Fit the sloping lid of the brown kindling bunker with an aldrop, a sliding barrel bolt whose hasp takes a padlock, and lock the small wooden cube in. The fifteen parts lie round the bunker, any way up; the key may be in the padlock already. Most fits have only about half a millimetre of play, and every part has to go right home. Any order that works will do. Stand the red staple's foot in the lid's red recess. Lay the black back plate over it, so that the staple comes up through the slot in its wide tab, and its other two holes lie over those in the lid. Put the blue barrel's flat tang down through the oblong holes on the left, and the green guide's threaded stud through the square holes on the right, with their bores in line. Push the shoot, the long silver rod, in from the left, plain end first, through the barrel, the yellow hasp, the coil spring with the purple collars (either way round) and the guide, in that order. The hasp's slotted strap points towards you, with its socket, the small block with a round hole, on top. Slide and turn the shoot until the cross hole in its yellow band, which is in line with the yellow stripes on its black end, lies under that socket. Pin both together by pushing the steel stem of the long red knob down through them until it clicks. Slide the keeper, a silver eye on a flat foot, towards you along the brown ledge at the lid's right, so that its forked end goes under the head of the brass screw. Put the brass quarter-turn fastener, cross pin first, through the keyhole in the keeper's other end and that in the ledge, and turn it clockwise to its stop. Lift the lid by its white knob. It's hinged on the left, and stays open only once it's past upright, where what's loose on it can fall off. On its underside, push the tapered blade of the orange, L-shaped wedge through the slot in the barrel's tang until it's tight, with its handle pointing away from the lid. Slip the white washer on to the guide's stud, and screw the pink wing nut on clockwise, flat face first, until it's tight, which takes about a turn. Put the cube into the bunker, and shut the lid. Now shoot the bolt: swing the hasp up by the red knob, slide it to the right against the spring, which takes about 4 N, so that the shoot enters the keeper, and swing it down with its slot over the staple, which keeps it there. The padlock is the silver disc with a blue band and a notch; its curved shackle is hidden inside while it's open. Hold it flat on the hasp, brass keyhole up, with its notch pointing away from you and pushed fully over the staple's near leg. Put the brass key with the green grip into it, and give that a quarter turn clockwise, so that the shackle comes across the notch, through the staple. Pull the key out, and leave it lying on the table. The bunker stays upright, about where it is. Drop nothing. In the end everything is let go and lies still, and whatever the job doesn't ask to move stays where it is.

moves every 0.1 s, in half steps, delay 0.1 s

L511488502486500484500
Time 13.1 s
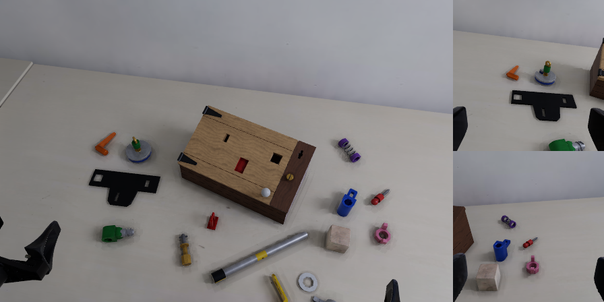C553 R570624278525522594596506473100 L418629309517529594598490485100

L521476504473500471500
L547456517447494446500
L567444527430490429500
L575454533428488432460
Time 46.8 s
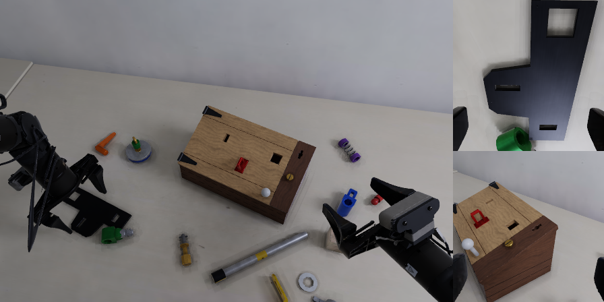C553 R553629321454524586588500547100 L425666331523597488547501588099

L511536496
L512532497
L510520498
L506510501
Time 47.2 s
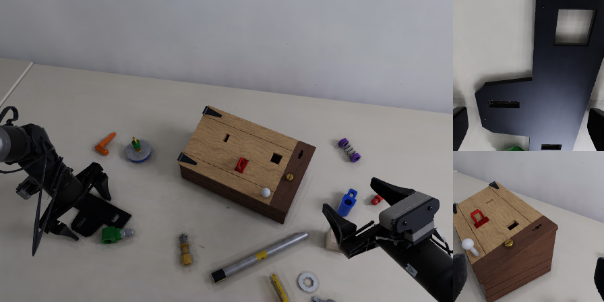C553 R553629321454524586588500547100 L426672331522597488546500589099

L504502499500502500460
L506502499500502500460
L504502499500502500460
L504502499500502500460
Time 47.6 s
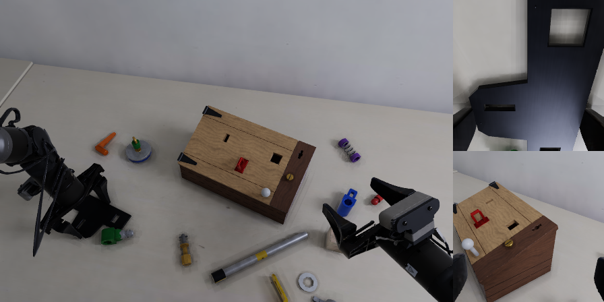C553 R553629321454524586588500547100 L426672331523597488546500589086

L503502497500502500460
L503502497
L503502497
L503502497
L503502497
L503502497
L503502497
L503502497
L503502497
L503502497
L503502497
L503502497
L503502497
L503502497
R522502518498512498500 L503472497
R544504535495524495500 L503442497
R589508561489548494500 L503442526524528509490
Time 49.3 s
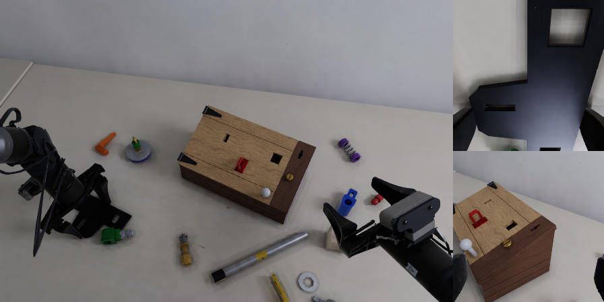C553 R555629323458525587590499543100 L427670330523597487547500588086

R621512576483564496500 L500450557549554518490
R643520576471582506500 L508462586569576524490
R652526568465592516500 L515466601577586526490
R624540543456592534460 L530460600577590526490
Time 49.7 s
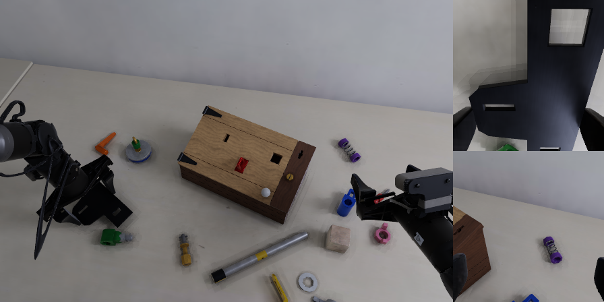C553 R576631335496536593600502504100 L430665339513599508574485565086

R595550523451588549460 L541452596578592528490
R529558504447574567472 L560438589579592526490
R480562492447562579491 L573428585579592526490
R411552486447544589500 L591416573581592524490
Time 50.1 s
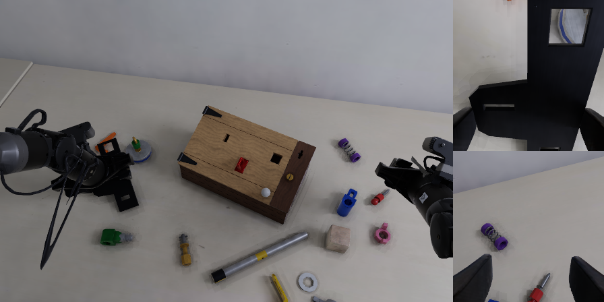C553 R586639338519563575587525457058 L438661351512591539598482512086

R368540485449532597500 L603406562583592523490
R332516487455514596500 L617396542584592521490
R316494490462502592500 L627388528586592518490
R314470489469490584500 L636380506589590516490
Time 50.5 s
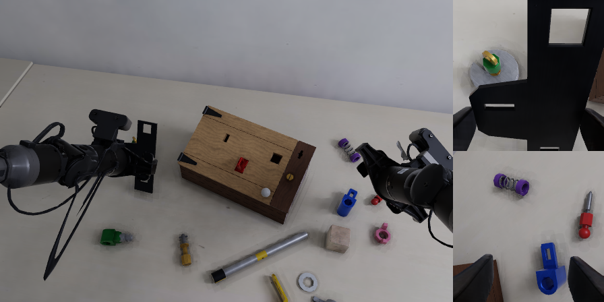C553 R564642337491582556558550435058 L455650358530573562590500456086

R317454486474484581500 L641374488591586513490
R322434483479480576500 L643370463590584507490
R328422480483476573500 L643366443591584505490
R338410477486472568500 L634368420588580500490
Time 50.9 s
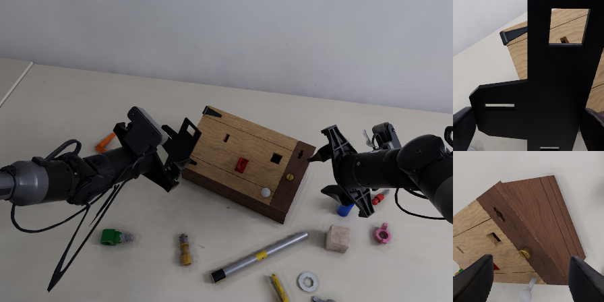C553 R537633336453576544538563432058 L478636353558547567558533426086

R349404473490470566500 L623372406585576494490
R370416475493472555500 L600384405574564490490
R389432479496476546500 L581396409565554488490
R416466489498482529500 L554416427548540488490
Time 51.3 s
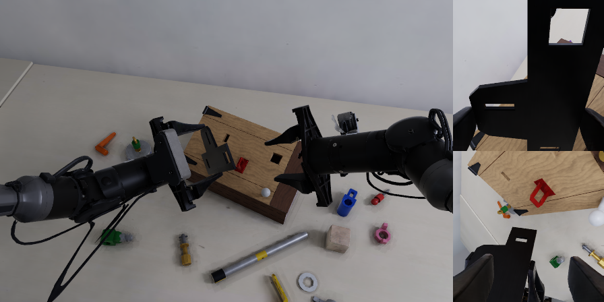C553 R516621334427559535525570433058 L496623338582523553529562427086

R438494497499488515500 L537430443536528488490
R461502498499492506500 L520446467522516489490
R477500499 L511454483514508491490
R490494500 L505460493510504490490
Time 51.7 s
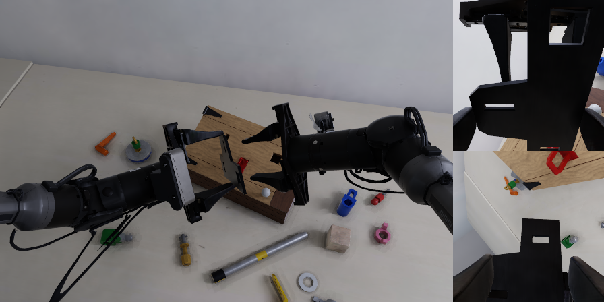C553 R509621334423556531524570433058 L500619332588516545522570433086

R492492500 L503462495508504490490
R492492500 L503462495506504491490
R492492500 L501464496507502492490
R494494499 L502470498505502493490
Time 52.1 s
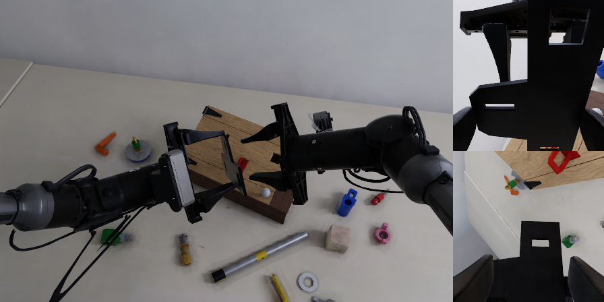C553 R509620334422555531523571433058 L500617331588514545522571434086

R496498499 L502478500503502493490
L502486502
L501490504
L501494504
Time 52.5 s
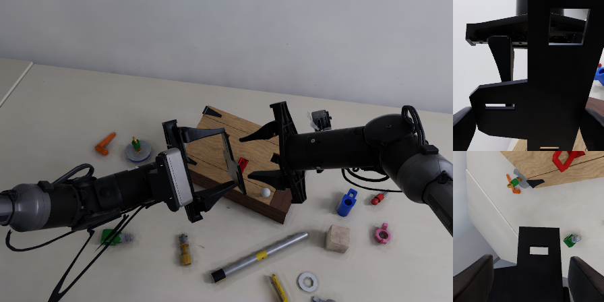C553 R509620334422555531524571434058 L501614330589511543523571434086

L500496502
hold
hold
R490514500497502505500
R480526502495506507500
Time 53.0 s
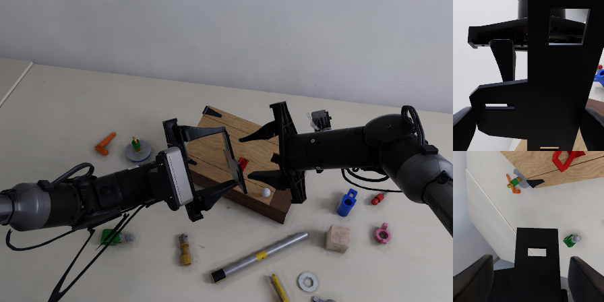C553 R508620334422554531523571434058 L501614331589511543523572434086

R475532505495506507500
R475532509497504503500
R478528511
R478524511
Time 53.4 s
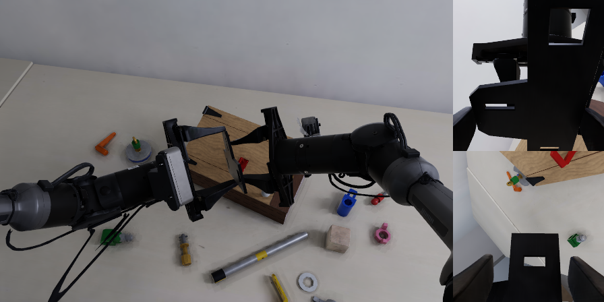C553 R503624335420552530520571432058 L501614331589511543523572434086

R488514509
R495506507
R501502506500504500460
R501500506502504500460
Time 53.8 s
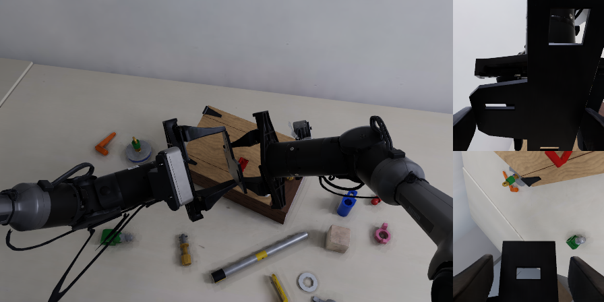C553 R501626336420552530520570432044 L501614330590511543523571434086

R503500505502502500460
R503502503500502498460
R502500502500500498475 L503508495
R503498503500502500489 L506514489
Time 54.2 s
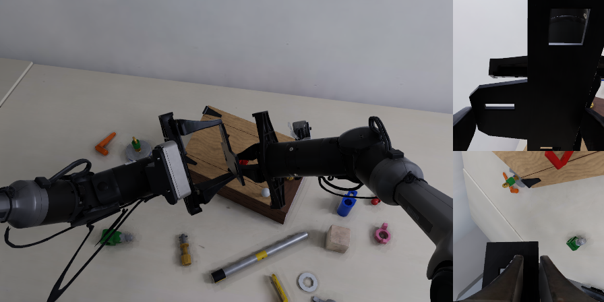C553 R501627336421552530520570432012 L500612333589509546526572436086

R503496503500502500490 L506512489
R503498503500502500490 L504512489
R500496502 L504512491
R500496502 L504510491
L504510491
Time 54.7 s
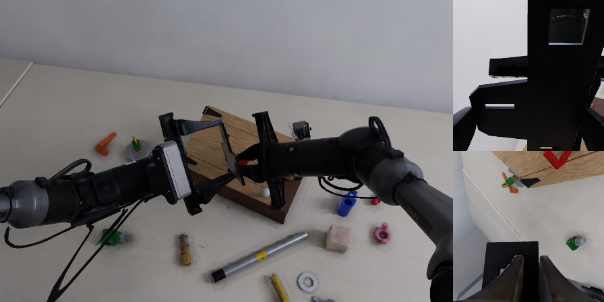C553 R501627336421553530520570431012 L500612333589509545526572435086

R500496502 L503508493
R500496502 L503508493
R498496502 L503508493
R498496500 L503508493
R498496502 L503506495
R500496502 L503506495
R500496502 L503506495
R500496502 L501506496
R498496500 L501506496
L501504496
L501504496
L501504496
L502504498
L502504498
L502504498
L502504498
L501504496
L502504498
L502504498
R500498502502500500540 L501504496
R500498502502500500540 L502504498
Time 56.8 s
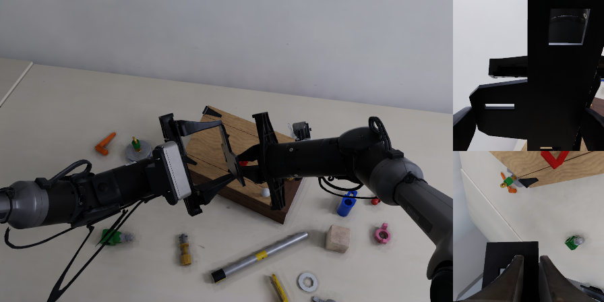C553 R501627335421553530520570431020 L500613332589510545525572435086

R500498502500500500537
R502502500498500500516 L496492511
R502506498 L493488516502494498490
R501508496 L493486516502494498490
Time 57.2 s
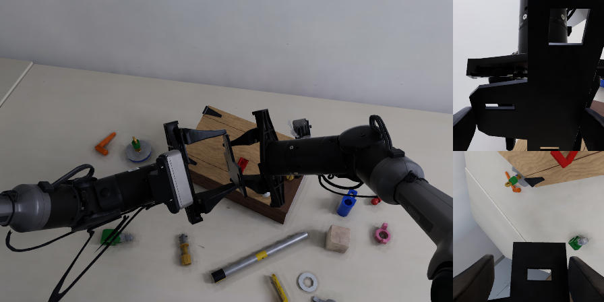C553 R501626336420552531520571432057 L501615330590512542522572434086

R501508496 L493488516502494498490
R501506496 L495490513
R513500493 L495490513
R527492490498502498500 L495490513
R538486486 L494490511
R545482480 L494494509
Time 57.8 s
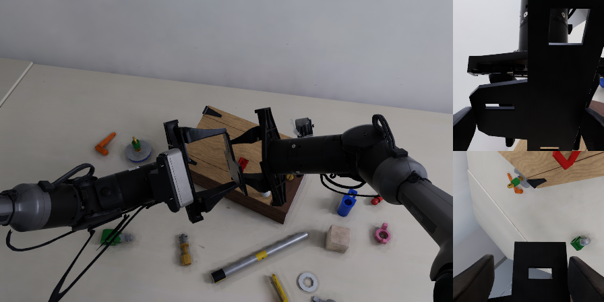C553 R504623337421551534517572432057 L501615330590512543522572434086

R537494472495496497500 L495492507
R530502467493492495500 L497490505
R520512471493492495500 L498490502
R511516475493492497500 L500492502
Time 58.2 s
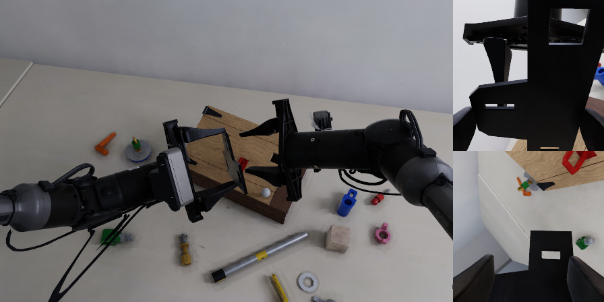C553 R509619336421551535517572433057 L501615331589512544523571434086

R506518478493494497500 L500492500
R504520479493494497500 L500494500
R504520479493494497500 L500494500
R504520481493494497500
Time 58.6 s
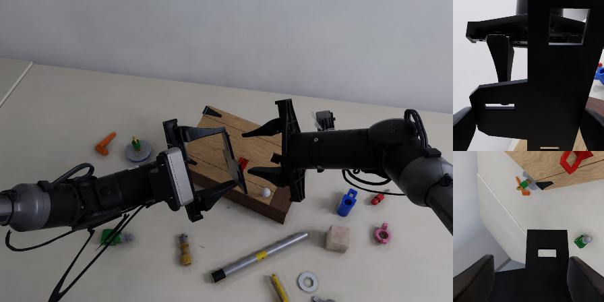C553 R509619335421551534517572433057 L501614331589512544523572434086

R503516483495494497500
R502510489
R501506496
hold
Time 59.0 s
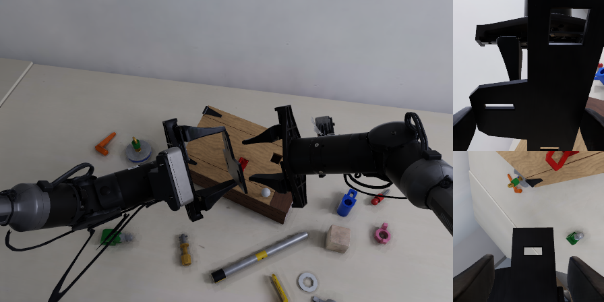C553 R510621333421552531519570431057 L501614331589511544523572434086

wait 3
R482510504502498498500
R463516508503498493500
R458522513503498495500
R459524517
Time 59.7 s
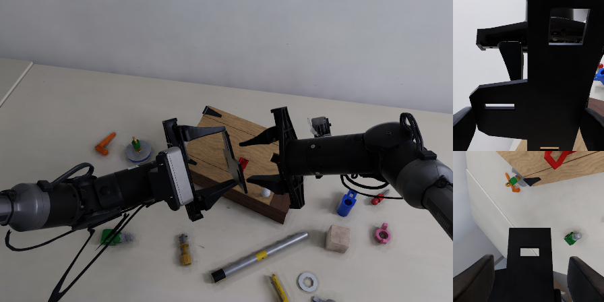C553 R506623333421554530522570432057 L501614331589511544523572435086

R466522522
R468516523
R476508522
R485500517
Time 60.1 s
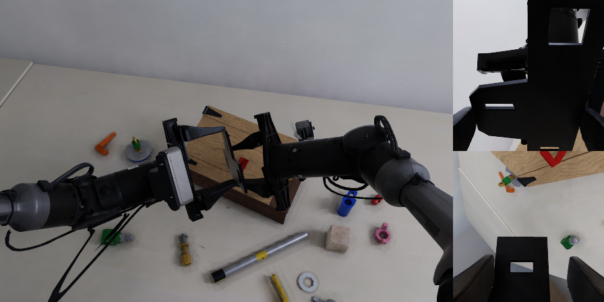C553 R502627334422555529523570432057 L501614331589511544523572435086

R491496514502504500460
R492496512502504500460
R492498510502504502460
R492496510502504502477
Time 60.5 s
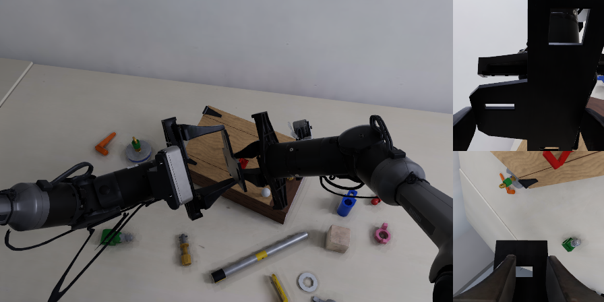C553 R502627335422555530523570433007 L500614331589511544524572435086

R493496508502502502494
R495498505
hold
hold
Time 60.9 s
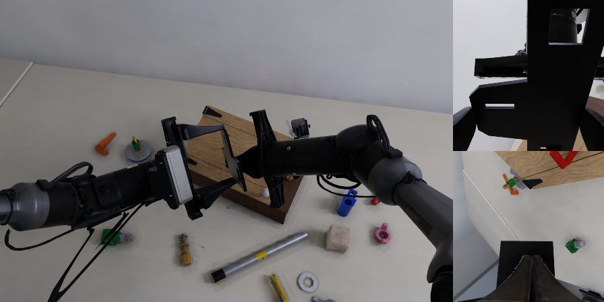C553 R501626336422554531522571433000 L500614331589511544524572435086

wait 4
R511500504
R518500506
R526496505
R531492500
R532490495
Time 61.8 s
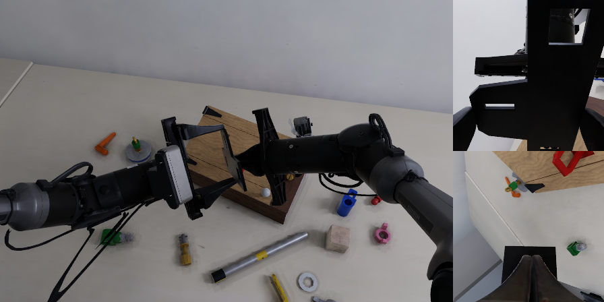C553 R503626338422554533521571433000 L500614331589511544524572435086

R530490489
R538482488500498498540
R546476486500498498540
R546474484500498498540
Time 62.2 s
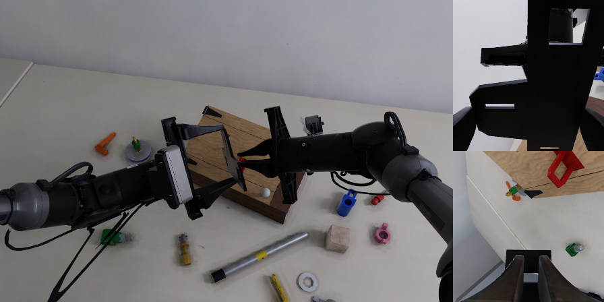C553 R509625338423554533521571433031 L500614331589511544524572435086

R542476485498496500526
R526482486498496500512
R516486486
R508488488
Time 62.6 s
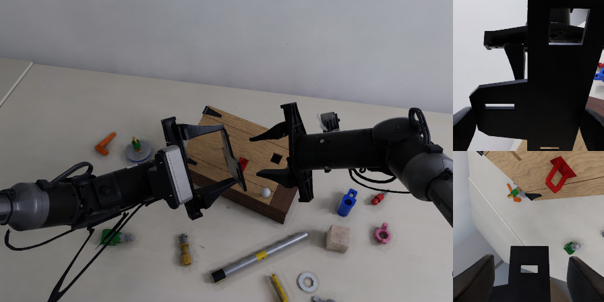C553 R513623337422554532521571432056 L500614331589511544524572435086

R506490489
R504490491
R504490491
R504492491
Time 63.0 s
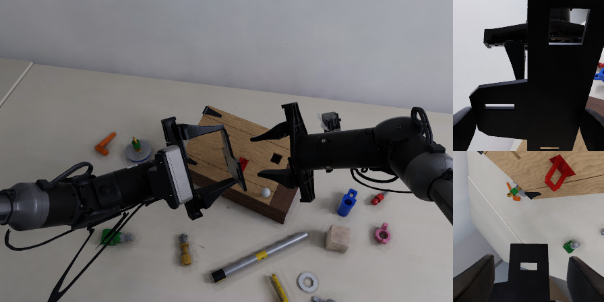C553 R513622336422554532521571432056 L500614331589511544524572435086

R503496495
hold
hold
hold
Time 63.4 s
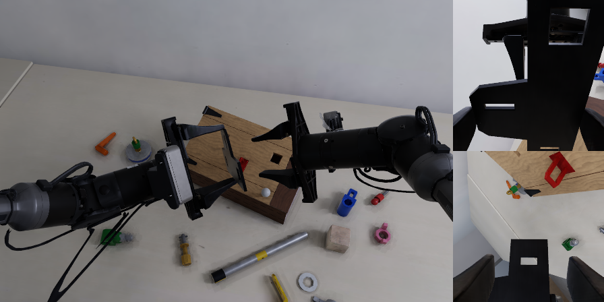C553 R514621336422554531522570433056 L500614331589511544524572435086

R504488491502498502500 L484482491508504498490
R508476482505496505500 L466464483518508496490
R482448446510488510500 L441442455532514495490
R455430414516482515500 L423430437540520496490
R435418387519476522500 L424440424541522499490
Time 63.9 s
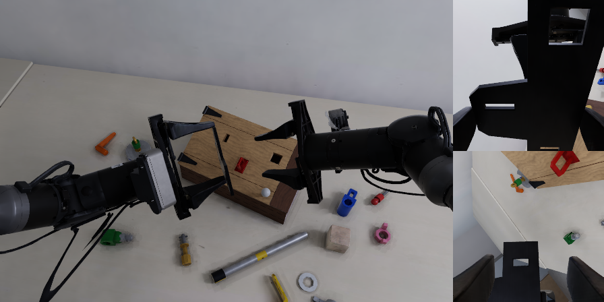C553 R513614330419550531522575437056 L493605326592502539522580444086

R427414377522474524500 L434456420537522502490
R430420372520474526500 L453480432525516503490
R436426373520476524500 L464492448515512503490
R444442389517480523500 L480500472507506503490
